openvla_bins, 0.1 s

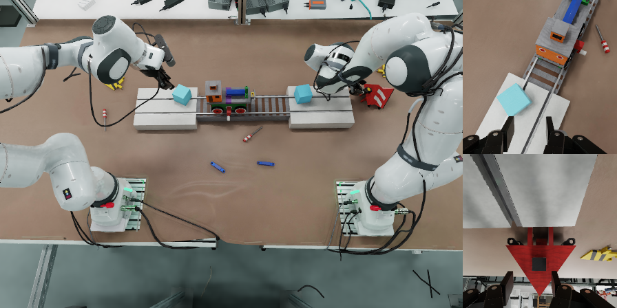R 598 -300 1236, 84 27 47, 8 -92 38, 50. L -243 -280 1068, 31 21 93, 43 84 -33, 41. Camera 1157, -2 -36 -93

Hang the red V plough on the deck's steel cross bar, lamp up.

128 128 128 128 128 128 146 128 128 128 128 128 128 119
